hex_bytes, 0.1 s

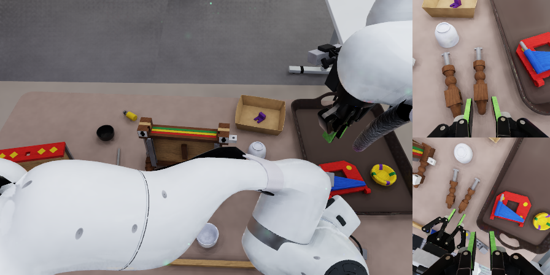R 272 518 429, -5 100 1, 89 4 45, 23. L 205 699 355, 6 71 70, 100 1 -9, 31. Camera 743, 0 78 63, 100 0 0

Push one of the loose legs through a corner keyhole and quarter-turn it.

800800800800800800BDE80A7FB83F800800800A33
